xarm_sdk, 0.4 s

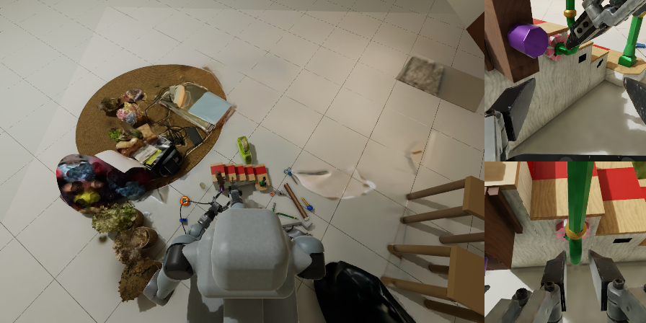R 414 64 165, 70 12 -70, 18 -98 2, 21. L 352 111 155, 80 -57 -17, -58 -82 0, 79. Camera 27 25 1453, 41 -1 -91, 0 -100 2
right.set_servo_cartesian([414.0, 64.2, 164.6, 178.3, -45.1, 11.8])
right.set_gripper_position(179)
left.set_servo_cartesian([352.1, 110.5, 154.6, 178.8, -79.9, -34.0])
left.set_gripper_position(661)

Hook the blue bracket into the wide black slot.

right.set_servo_cartesian([386.9, 61.9, 189.3, 179.0, -45.3, 11.9])
right.set_gripper_position(188)
left.set_servo_cartesian([352.1, 110.8, 154.5, 178.6, -79.9, -33.8])
left.set_gripper_position(668)
